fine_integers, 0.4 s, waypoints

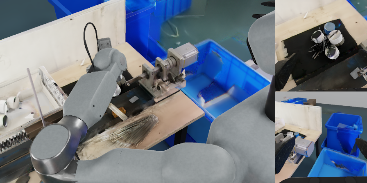R 420 -457 392, 89 36 -27, 38 -93 -1, 100. L 647 83 200, 61 -28 -74, -42 -91 0, 100. Camera -205 541 1077, 56 -40 -72, -58 -81 0
41976,-45674,39200,-22851,-4407,-17387,10040,64744,8289,19958,27252,-6045,10593,10040

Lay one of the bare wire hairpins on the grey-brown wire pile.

41976,-45674,39200,-22851,-4407,-17387,10040,65571,7406,19574,27258,-6051,10611,10040
